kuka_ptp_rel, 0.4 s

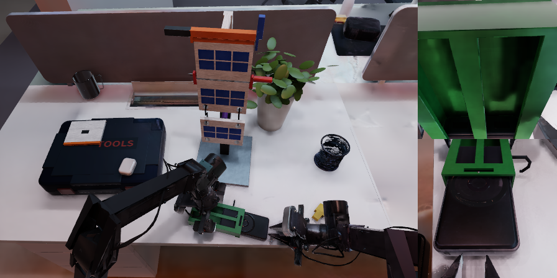R joints -2 100 35 -2 -62 -66, 282 -153 16, 18 88 -44, 98 -20 0, 15. L joints -38 119 92 -55 13 -116, 319 15 34, -6 -26 -96, 98 -21 -1, 78. Camera 4 -4 815, 61 6 -79, 5 -100 -3

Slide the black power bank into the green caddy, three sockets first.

R: PTP_REL {A1 1.80, A2 -0.54, A3 -0.37, A4 2.87, A5 0.74, A6 3.40}
R: GRIP(14.1)
L: GRIP(36.9)
